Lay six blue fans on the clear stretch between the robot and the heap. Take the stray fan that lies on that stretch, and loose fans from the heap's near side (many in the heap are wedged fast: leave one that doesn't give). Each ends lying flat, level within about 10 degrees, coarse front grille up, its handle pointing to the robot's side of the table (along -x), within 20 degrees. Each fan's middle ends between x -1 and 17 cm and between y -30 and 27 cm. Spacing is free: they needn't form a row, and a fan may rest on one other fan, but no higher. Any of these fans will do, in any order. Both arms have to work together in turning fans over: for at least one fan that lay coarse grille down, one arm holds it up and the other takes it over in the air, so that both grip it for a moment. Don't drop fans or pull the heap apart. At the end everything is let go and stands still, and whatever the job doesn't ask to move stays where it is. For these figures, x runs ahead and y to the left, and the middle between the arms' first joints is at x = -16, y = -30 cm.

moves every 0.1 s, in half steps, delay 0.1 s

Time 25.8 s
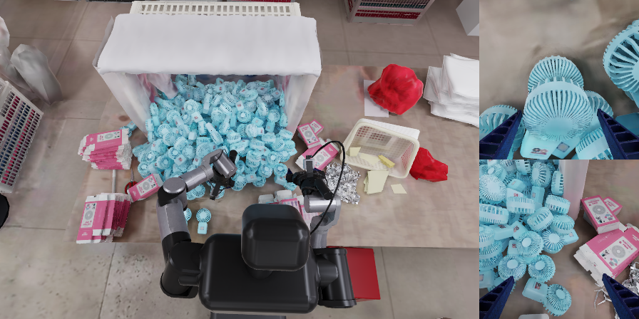C566 R576775365492560580599499511104e580768260 L476824357484598491405488529091e445729317

L496512498500500500460
L498506496500500500460
L498504498500500500460
L498502498500500500460
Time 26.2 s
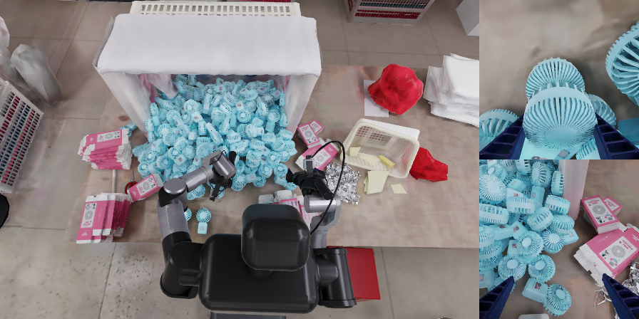C566 R576775365492560580599499511104e580768260 L476826357485598491405488529070e445730317

L498502498500500500460
L498502498498500502460
L496494494
L492486492
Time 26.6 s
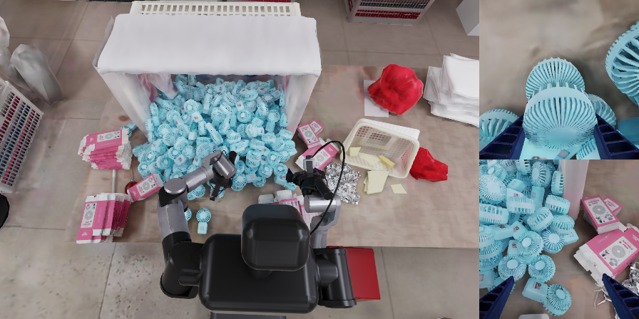C566 R576775365492560580599499511104e580768260 L476826356484598491405487529070e444729317

L491472488
L493462484
L499444480
L505430478
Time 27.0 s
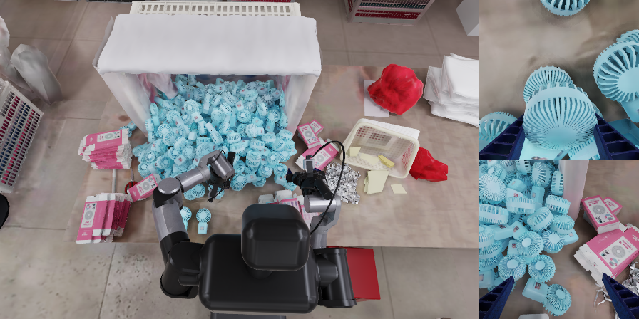C566 R576775365492560580599499511104e580768260 L473818352483598490405486529070e440727316

L507456490e478492495
L506486500e492506494
L504500498
L504498500
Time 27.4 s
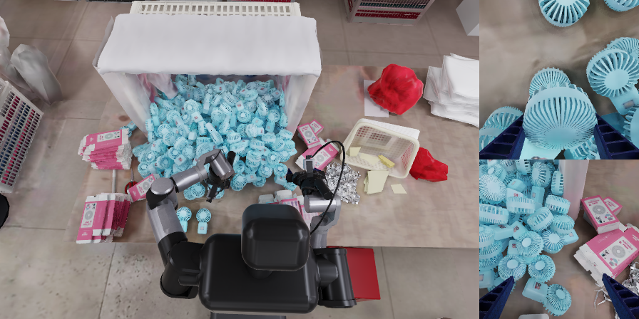C566 R576775365492560580599499511104e578768260 L473813351483598491405487529070e436724315

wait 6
R500500500496526534500 L512486497497498486490
R500500500493554570500 L526474497495494474490
R500498502492560580500e486500503 L526470499495490472490
R502500500492560578500e510500498 L528470497493490470490
